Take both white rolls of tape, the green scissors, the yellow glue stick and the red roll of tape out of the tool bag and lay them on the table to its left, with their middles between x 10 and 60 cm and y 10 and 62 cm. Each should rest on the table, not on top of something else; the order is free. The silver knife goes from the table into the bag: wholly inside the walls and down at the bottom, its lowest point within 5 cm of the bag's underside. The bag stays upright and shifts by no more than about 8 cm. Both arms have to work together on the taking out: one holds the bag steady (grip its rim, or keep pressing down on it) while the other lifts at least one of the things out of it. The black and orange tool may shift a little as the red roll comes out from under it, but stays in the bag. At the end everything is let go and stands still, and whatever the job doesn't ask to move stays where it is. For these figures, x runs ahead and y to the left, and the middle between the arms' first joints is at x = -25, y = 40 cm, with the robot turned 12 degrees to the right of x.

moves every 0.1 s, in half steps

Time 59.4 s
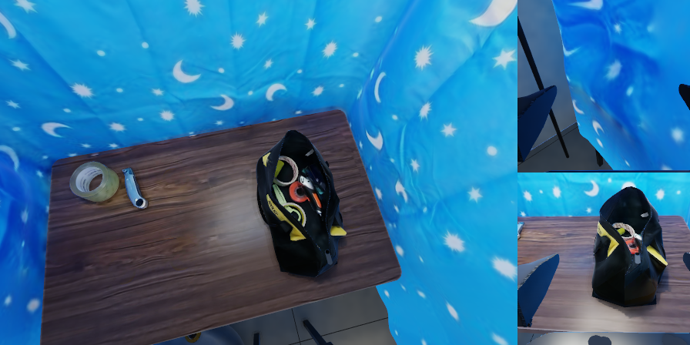C570 R544625210472528592596504528099e524642071 L319628229543528586589502454099e315645088

R500502508500498500500 L509500502
R499502514500494498500 L517502505
R496506535497488496500e542444508 L541502513500506500500e492460489
R495510550497484494500e561426519 L556504518500508500500e486446488
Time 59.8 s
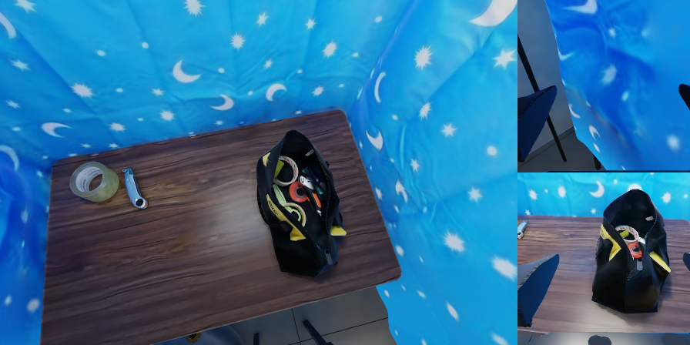C570 R543625215467528590594502534099e530637074 L324628231545527585588502453099e314642087

R495522570492478491500 L580512526496510503500
R496520586492474491500 L600510532496512503500
R494520609488470490500 L625508537498514502490e459458528
R495524623483470487500e610424642 L636508539498516500490e448448538
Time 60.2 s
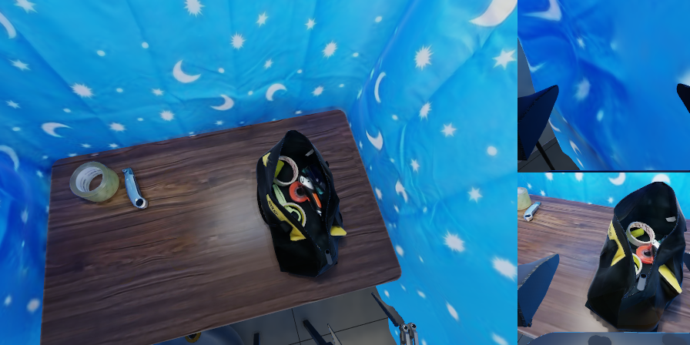C570 R541629234453537580585498552099e549625092 L344629239550529582585502447093e307635092

R494524631477474486500e596424661 L644516538496518503483
R496522631475478484500 L642512540498516502488
R496514621472488483500 L642510538498516500483
R498512610472498483500 L641510536498518502488e430448625
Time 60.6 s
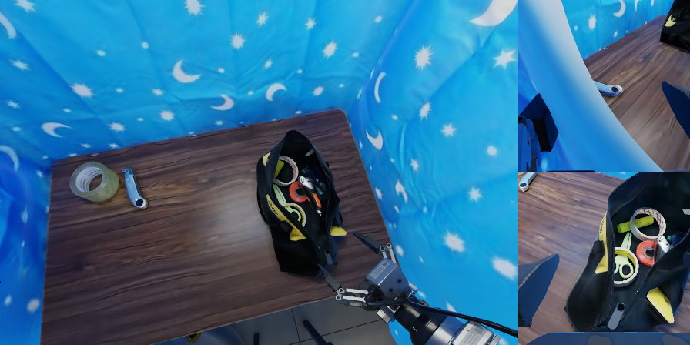C570 R539634259449558563578499563099e563612125 L372631248558530575579503438074e293628112

R494504597472504483500 L640510539498518502483e436442646
R494506589472508483500 L637514537496516503488
R491498581476512482500 L636512539498516502482
R502508573474518479500e458314581 L634510540498516500488
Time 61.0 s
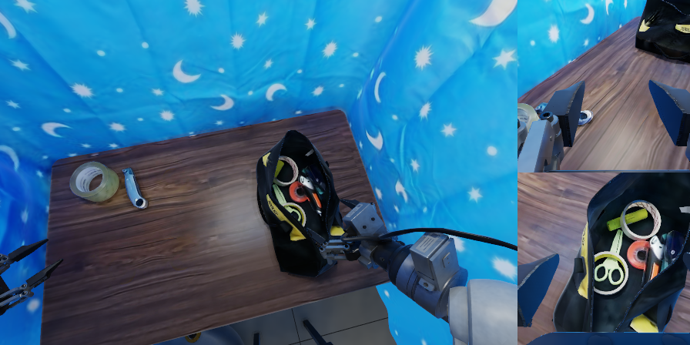C570 R534635275456571554579503561099e562598147 L401633257566532568571503430053e285617146

R511512571468524471500e429284589 L630512543496514501483
R528510572467530466500e399278601 L629512545498514502488
R539506568471532465500e373300605 L629512545498514502483
R533506557476528468500 L625512548496514503488
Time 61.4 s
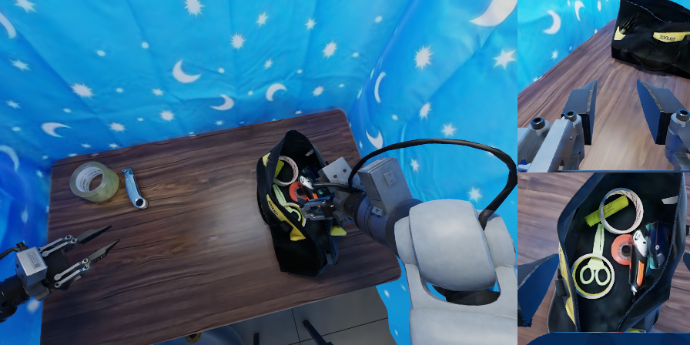C570 R534636290478587544588499547099e544563166 L429635265573534560563503422034e292608183

R521516547481524475500 L626510552498514500483
R511514545483520477500 L627506555498512500488
R511510528487514484500e395458571 L624510554498510502490
R512504518493508487500e429478546 L625506556500510502495
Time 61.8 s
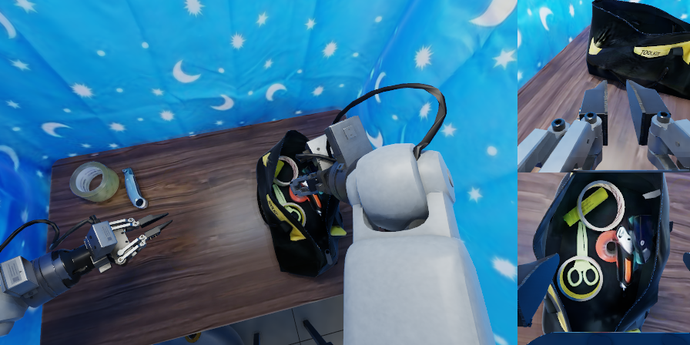C570 R534637297494593537593492537099e523551182 L456637274578536552554503416018e311604209

R516504507497506493500 L625508556498512500500
R506504501 L627506555498512500500
R504502499 L623506560498510500500
Re462486513 L625506558498512500500
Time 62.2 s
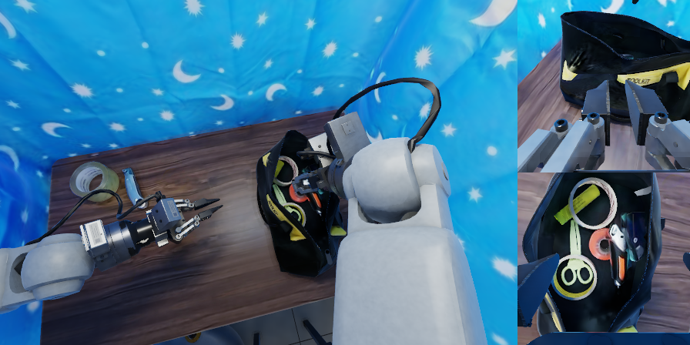C570 R534638298495593536593491535099e519550184 L484639282583537542545502411016e335603225

Re452482517 L610506556498510500500
R509502496 L598506553498508502500
L576506545500504502500
R496498503e462490513 L560504539500504500500
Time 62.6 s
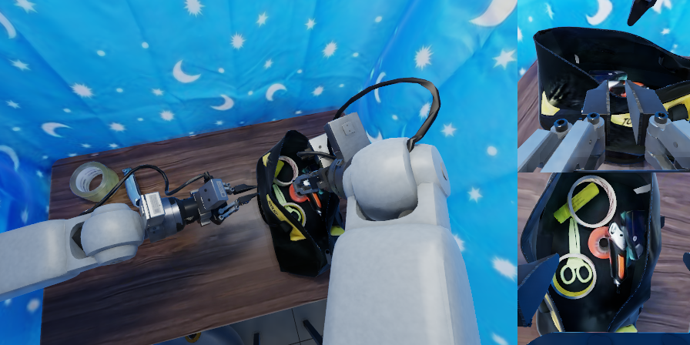C570 R535638298496593536593491535099e514548186 L504640289585538536538501408016e354604232

Re452488517 L540504527
R508500499 L522502520
L510502508
L504502501
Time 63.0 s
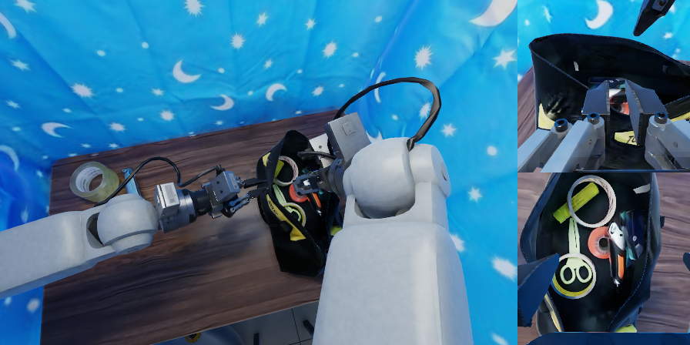C570 R535638298497593536593490535099e510547188 L508640293585538536538501408016e360604233

R496498501
hold
hold
hold
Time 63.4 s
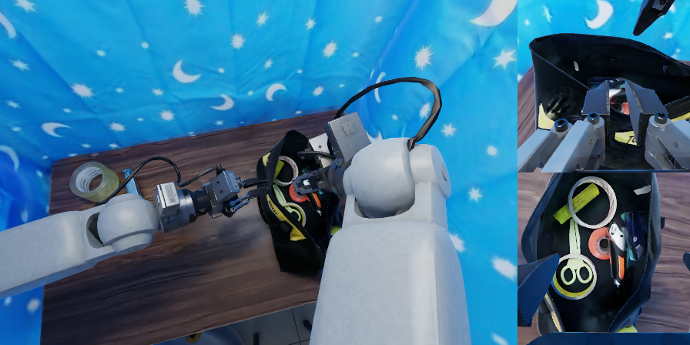C570 R535638298496593536593490535099e509547188 L508640293585538536538501408016e360605233

hold
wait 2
R498506500500498500493 L507508503
R498512498498496498493 L511516504
R497530493493490497473 L524532508498502502500
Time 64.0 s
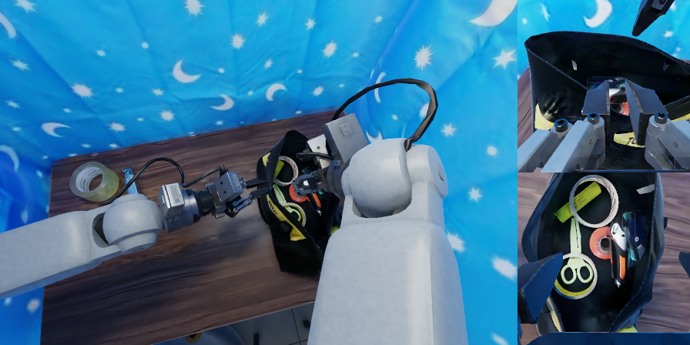C570 R535639298496593535593490536094e509547188 L509642293585538535538501407016e361605234

R496544491491486496476e481514528 L535544514499502504500
R495564487486482492460e478520537 L540550519
R497576482484480489460 L537552522499500504500
R496592476480476490465 L513548514
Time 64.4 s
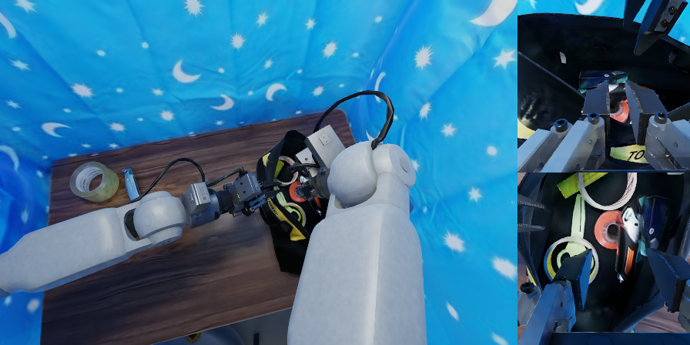C570 R533653294497597525585489551042e506552196 L518653295585541533536501407016e371610234

R493600473478472490481 L494540509e498530500
R497596474480474492493 L480540504e482532501
R501586475482476493500e512542530 L475540499
R504566479487482494500e518536521 L477534498
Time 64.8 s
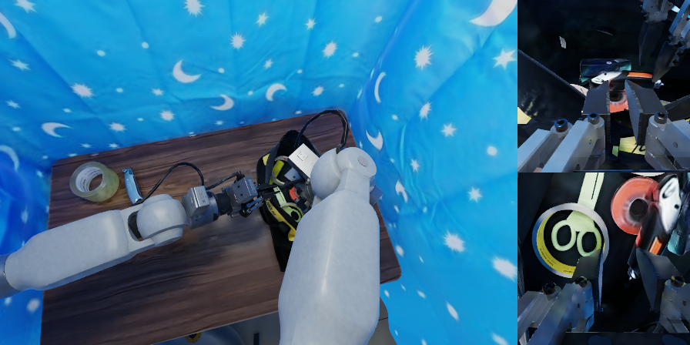C570 R534671288500599511574493567030e505560203 L515659295585540533536502407016e370614235

R497554486489486498500 L482532499
R499534492494490499500 L488522500
R501522494496496499500 L492516501
R500508498 L494512503
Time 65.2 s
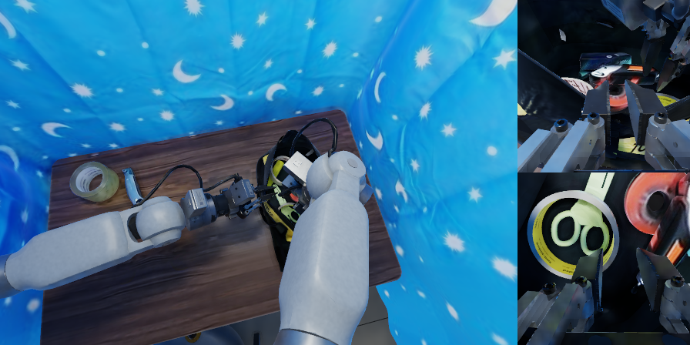C570 R534677286501600506570495572030e506564205 L514661295585540533536501407016e368616235

R500504500e514504497 L493512503
Re513504495 L493512503
R497500505 L493512503
R499500504 L494508503
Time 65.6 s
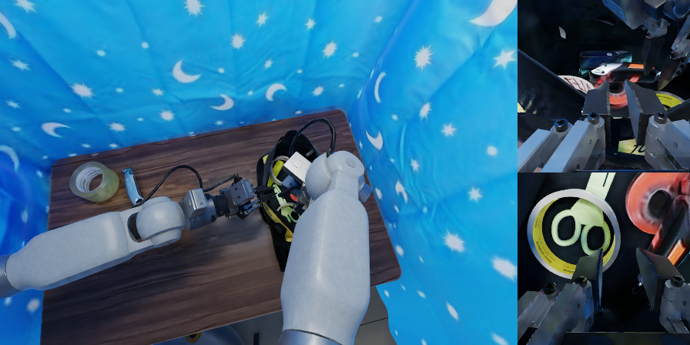C570 R534677286501600506569495572030e508564205 L514662295585541533536501407016e368616235

L496506503
L496504503
hold
hold
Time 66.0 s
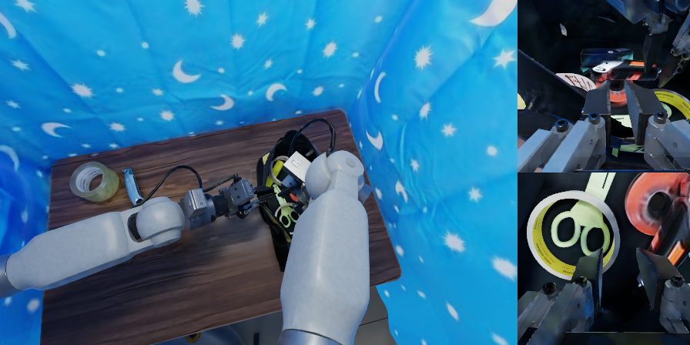C570 R533678287501600506569495572030e508564205 L514663295585541534536501407016e368616234

hold
hold
R500506500
R502514500
R500532500
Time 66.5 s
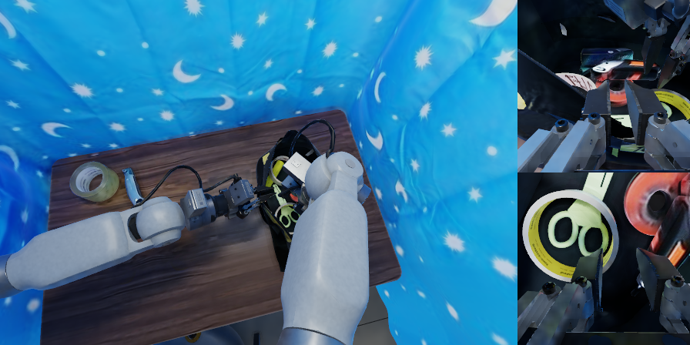C570 R534680287501600506570495572030e508565205 L514663295585541534536501407016e368616234

R500544500
R498542498e522524506
R498534500498500502500e521522504
R494524501
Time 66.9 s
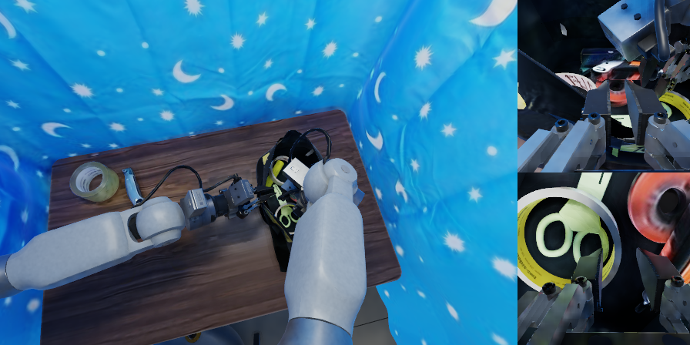C570 R534687287501600505570496572030e511569207 L514663295585541534536501407016e368616234

R496516501
R498508502
R498504502
R498502500502500502471
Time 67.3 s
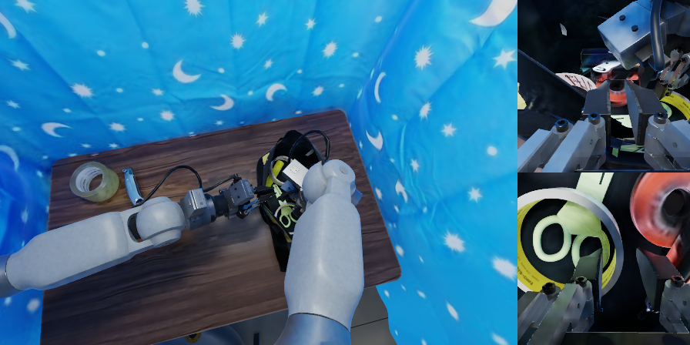C570 R534689287500600506570496572024e511570207 L514663295585541534536501407016e368616234

R498500500502500502471
R498498498500500500482
R496496501
R496496501
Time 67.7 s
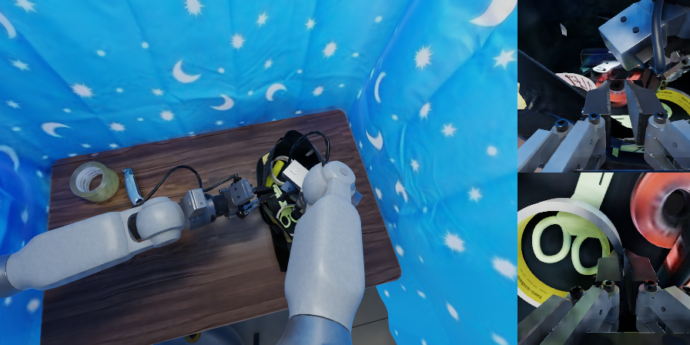C570 R534689287500600506570496572005e511570207 L514663295585541534536501407016e368616234

hold
hold
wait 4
R502492502 L500504500
R505482503502498498496 L500510500
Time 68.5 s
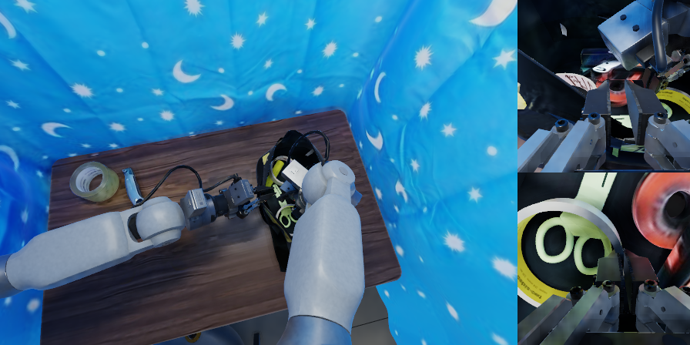C570 R534688287500600506570495572005e511569207 L514663295585541534536502407016e368616234

R510460508505498493496 L500514500
R512444510506496491496 L500518500
R515434526506498489496 L500514498
R518432539508500486496 L502508498
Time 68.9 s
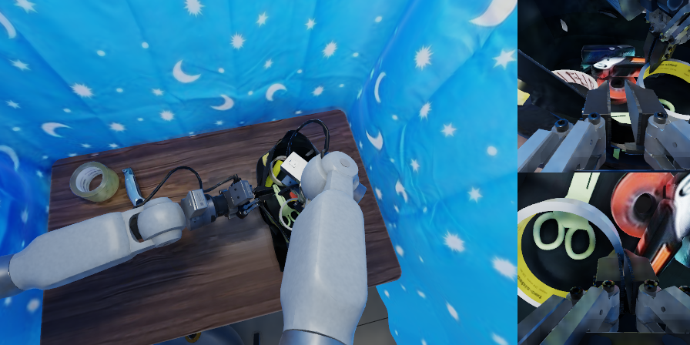C570 R536677290507599510568488572005e509564205 L513665295585541534537502407016e368617234

R515428546508500486496e489490498 L502504498
R512424544506500491496e493492497 L502504498
R500420543507500497496 L502504498
R501418536507500497496 L502504498
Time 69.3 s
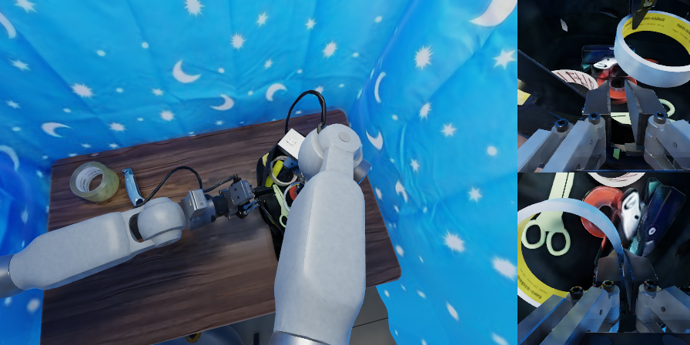C570 R537662298513598514567482572005e506563205 L513665295585541534537502407016e368617234

R499414529506500499496 L502504498
R498414523506500501496 L502504498
R497412519507500503496 L502502498
R494414513507500505496
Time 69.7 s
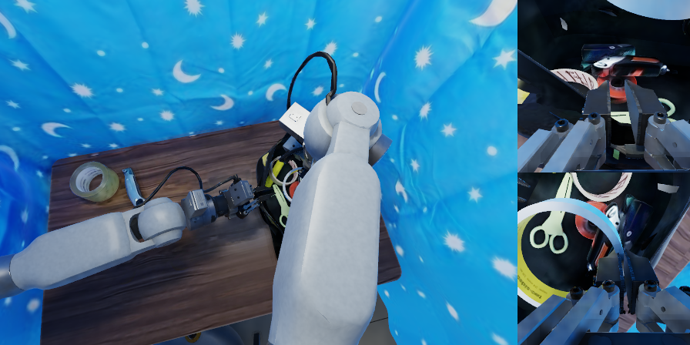C570 R535646302510598517567481571005e504560203 L513665295585541534537502407016e368617234

R496422511507500503496e508488488
R493432507505500503496
R487458505
R490478500
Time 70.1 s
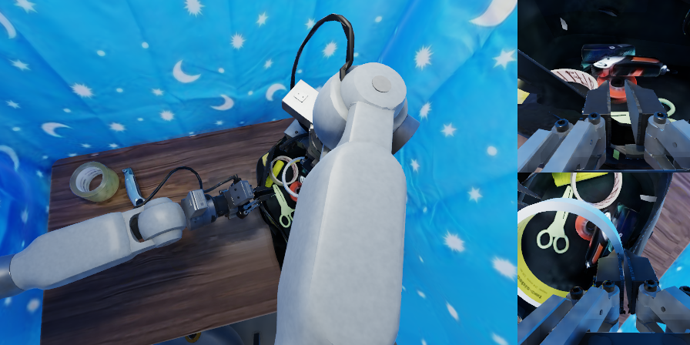C570 R534634303509598520568480571005e505558201 L513665295585541534537502407016e368617234

R484496493498498500496
R480504490
R486504492 L498490498
R493502497 L495480497
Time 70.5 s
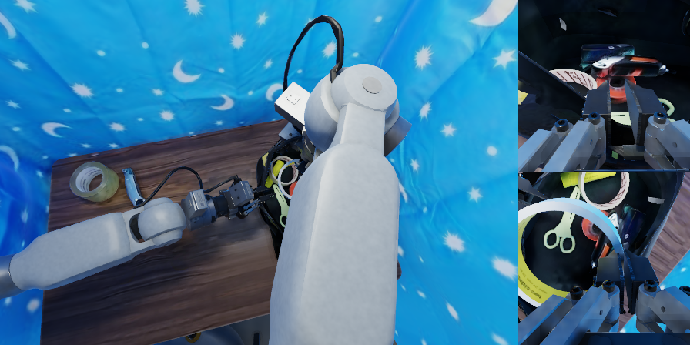C570 R531634301508598519567481571005e504555200 L513665295585541534536502407016e367616234

R486506492498498500496 L483458495
R475510484496496501496 L473442495
R461516475494494501496 L446438486
R454522470494494499496 L426444473
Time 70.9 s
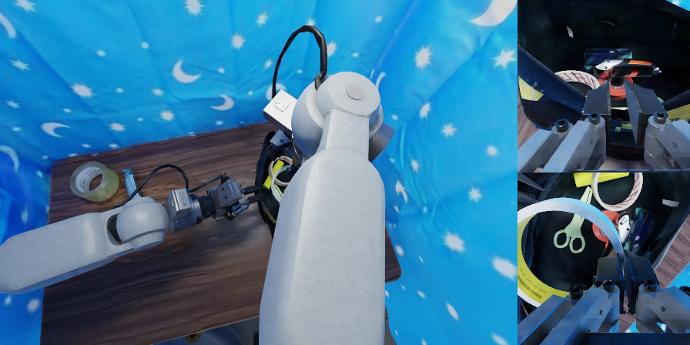C570 R526637298508598516566482573005e502553198 L504656293584542534537501407016e358612233

R440530461492492500496 L412454478500494498500
R428534453490490500496 L415458481498492500500
R414542443488490500496 L399460491496488503500
R405550437487488498496e487474476 L384454498498484502500
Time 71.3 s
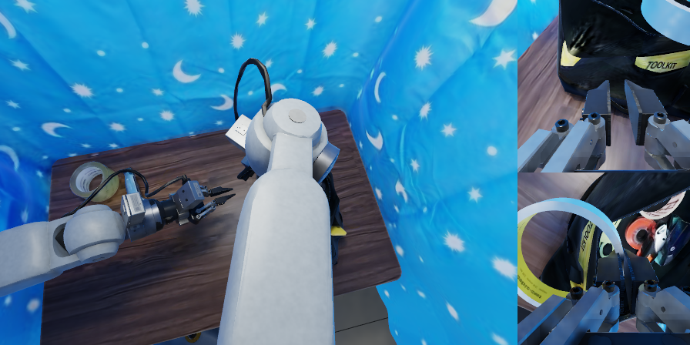C570 R512643288509599510561487578005e498547194 L483651292580545540545500411016e340608228

R405556437488486500496e492480479 L374456501498480502500
R405558439488486502496 L374458499496480503500
R418562442490486502496 L374456499496482503507
R421566446492484501496 L372456504498482502507
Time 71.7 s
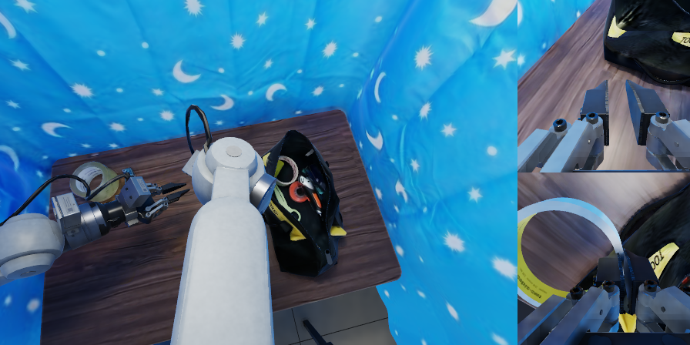C570 R495655277507600505553492584005e495544192 L455646293571550550558498418019e320604217

R420582442493482503496 L372456504499480504513
R411594439493480503496e506512511 L371458504499480504510e427464428
R417594440493482503496e510518519 L372454504498480502515e435462423
R424588443493482505496 L369458506497480505510
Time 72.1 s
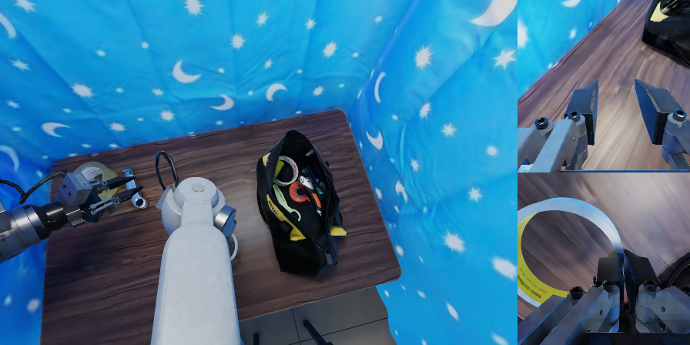C570 R479672267505600502542496591005e495546194 L427640294561554558570498428036e305599202

R450578461495488505496 L369460508499480504514
R466572472496492503496 L370458510499480504510
R483564485 L369462506497478505515e457486425
R490556492 L369458508498478502510e464484427
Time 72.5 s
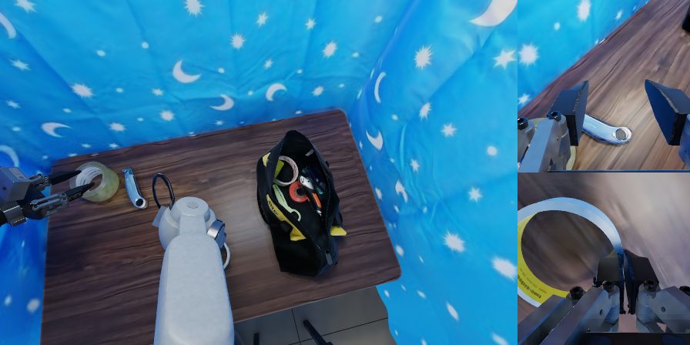C570 R473686263504600501538498592005e495551198 L399635296549559564580499440052e296597188

R497542496 L376458509501480504510
R498530498 L384462510498482502506
R498514498 L408466509498486502500
R498506498 L421468511500488502500
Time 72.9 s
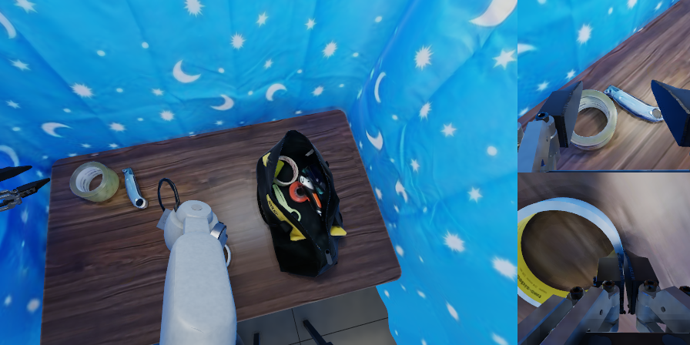C570 R473690262504600501538498593005e496553201 L377631297540562567586500449060e292593176

L450476505502492502500
L468480504502494500500
L488484502
L496484503
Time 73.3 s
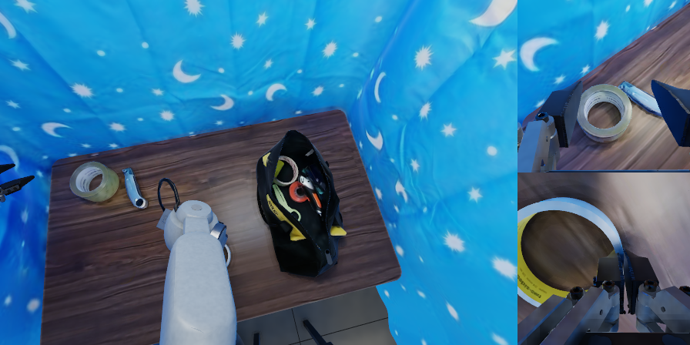C570 R473690262504600501538498593005e496553201 L371630298537563568588500452060e291590173

L504486501
L504488501
L504488501
L502488502
L502488502
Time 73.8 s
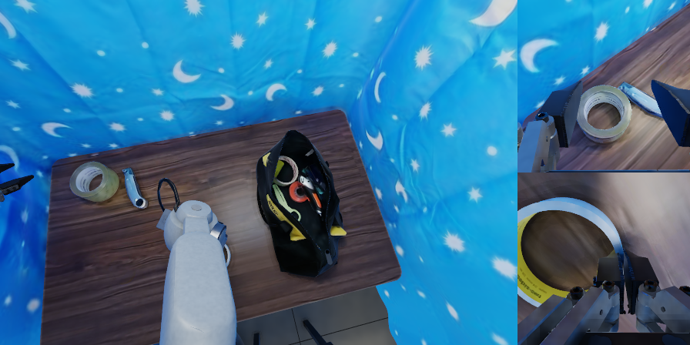C570 R473690262504600501538498593005e496553201 L371629298537563569588500452060e291590173

L502492502
L502496500
hold
hold
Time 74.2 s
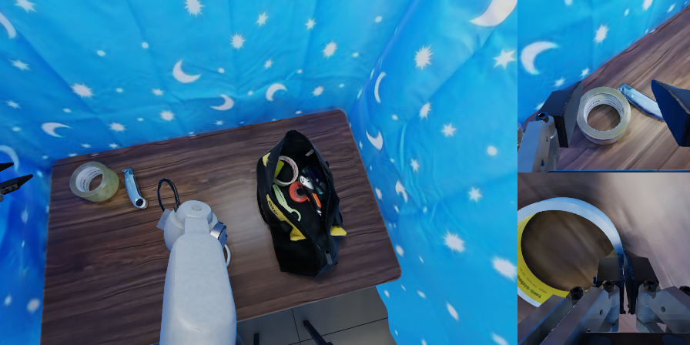C570 R473690262504600501538498593005e496553201 L371628298537562569588500452060e291590173

R500500502500500500525
R500502502500500500525
R500500500500500500519
R500500500500500500506
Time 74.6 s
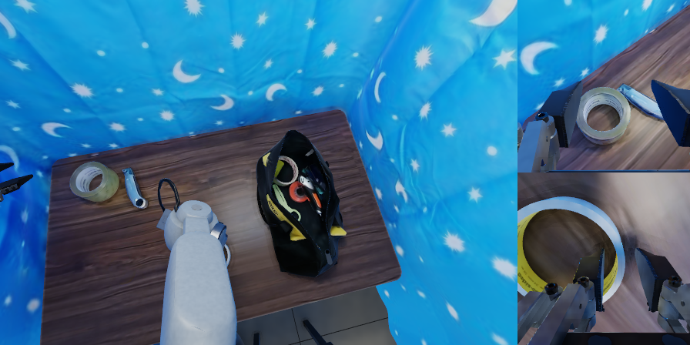C570 R473691262504600500538498593028e496554201 L371628298537562569588500452060e291590173

hold
hold
R500490500
R500480500
R502454502
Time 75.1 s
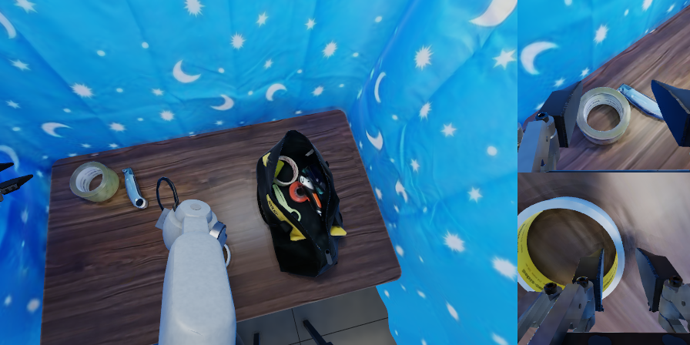C570 R473688262503600500538499593028e496552200 L371628298537562569588500452060e291590173

R503438504
R517432515506508501500
R533436524511514502500
R555428532513520504500
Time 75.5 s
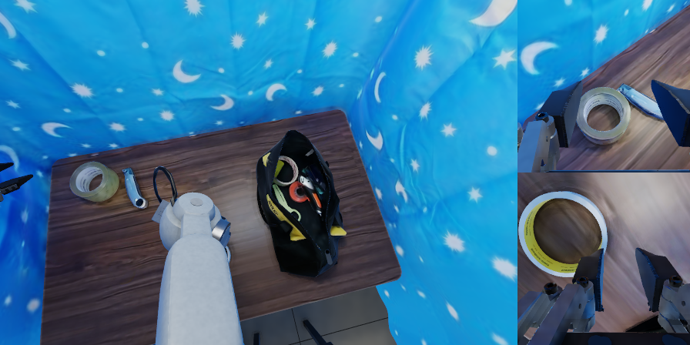C570 R476675265502600504543495590028e499546193 L371628298537562569588500452060e291590173

R564422539515524505500
R579412550520530506500
R588406555524532508500
R590418554522532508500
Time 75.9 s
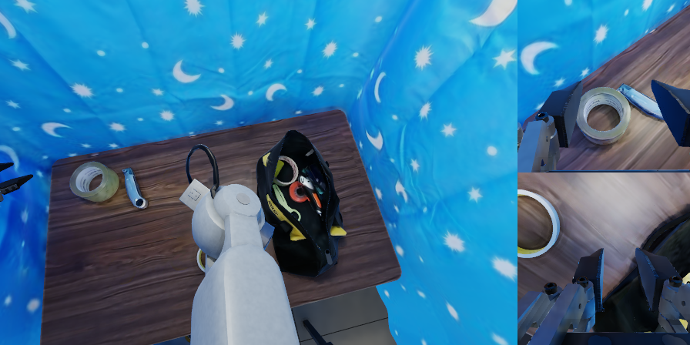C570 R491658275498598518561487578028e507542183 L371628298537562569588500452060e291590173

R585434549520530508500e506482468
R590454554520532508500e499488482
R603464558521534504500
R599492561522536508500
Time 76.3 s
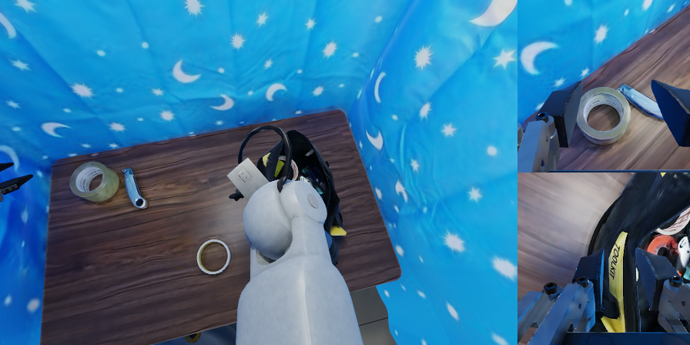C570 R508649287498594534578480559028e511542180 L371628298537562569588500452060e291590173

R591512560520536510500
R578544558516536511500e513530534
R567562563516538511500e503534546
R558578558512536510500
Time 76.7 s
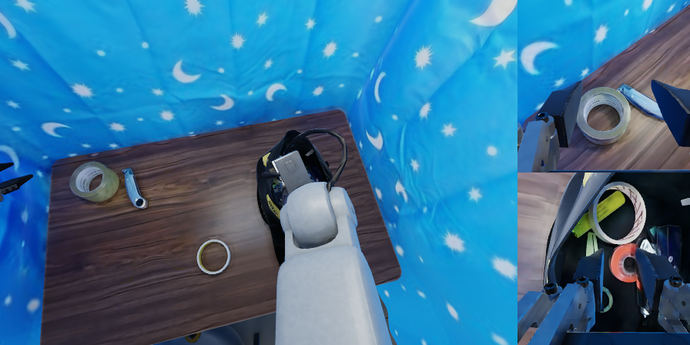C570 R523657300501589546593482533028e515549185 L371628298537562569588500452060e291590173

R545586557510534512500
R535582556510530512500
R528578552508526513500
R524562542506522511500
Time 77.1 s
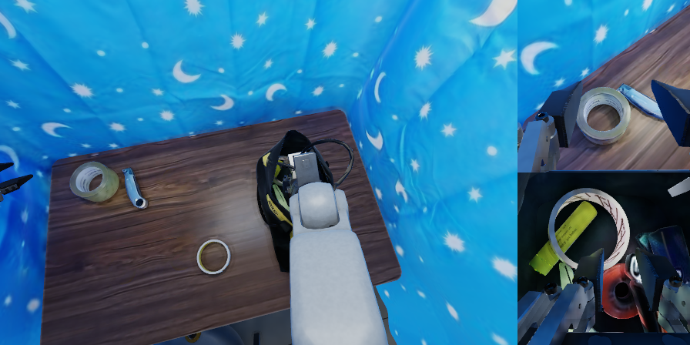C570 R529673311503585552599489511028e520560195 L371628298537562569588500452060e291590173

R523550534506516509500
R515528526505510507500
R513520514503508504500
R506506509e492506510
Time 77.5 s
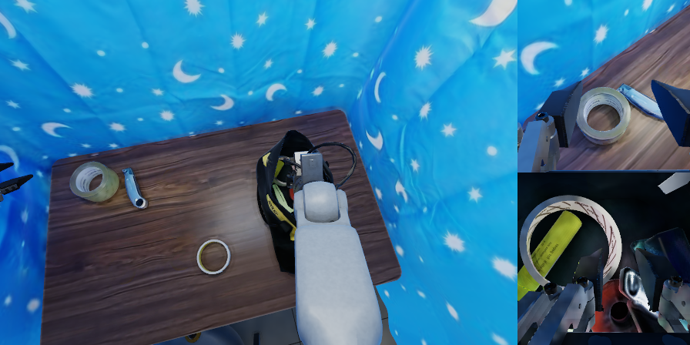C570 R532679316503584554600494503028e521566199 L371628298537562569588500452060e291590173

R500504502
hold
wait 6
R500506502
R501514506500500502500
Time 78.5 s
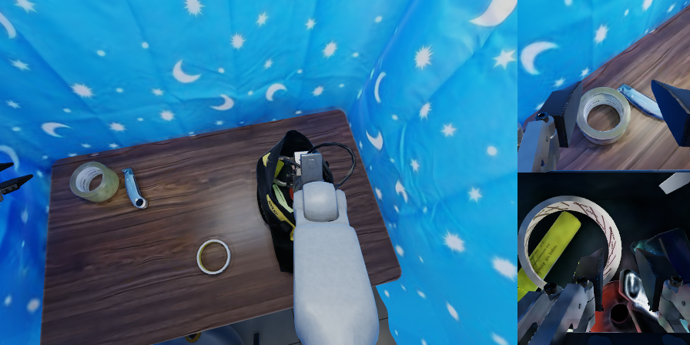C570 R532680316504584554600494503028e520567200 L371628298537562569588500452060e291590173

R500530510501500504500
R501540514501500504500
R502540512
R502534512498500502500
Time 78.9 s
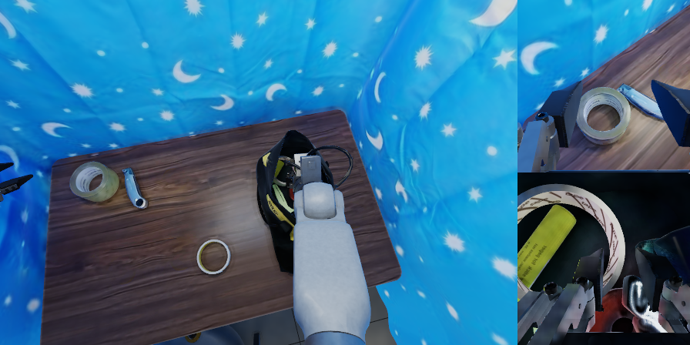C570 R533688318502584554600496503028e521572203 L371628298537562569588500452060e291590173

R500522510
R500514508
R499506506
R499504504
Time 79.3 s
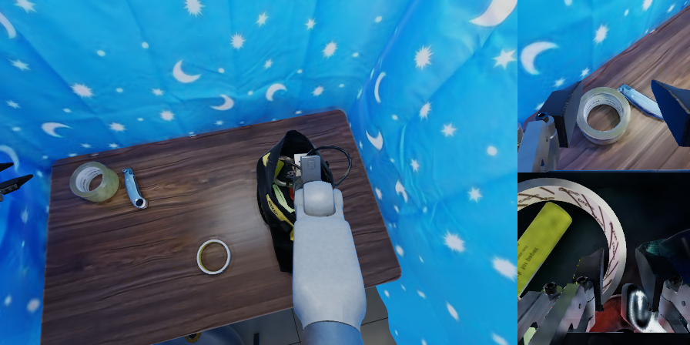C570 R533690319501584554600496503028e520575205 L371628298537562569588500452060e291590173

R498500502502500502472
R498500502502500502472
R500500500500500500483
R500502498498500500492
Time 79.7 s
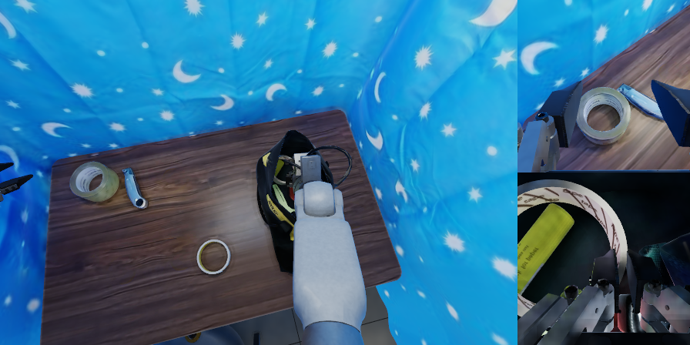C570 R532690320501584555600497503010e521575205 L371628298537562569588500452060e291590173

R500502498498500500492
R500502500500500500492
hold
hold
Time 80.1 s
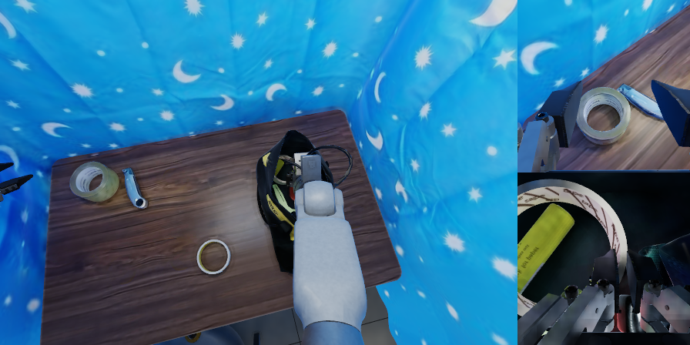C570 R532690320501584555600497504010e521575204 L371628298537562569588500452060e291590173

R500504498
hold
R501494496
R501486494500502498492
R502462489501504496492
R504442487503504493492
R505428473504504489492
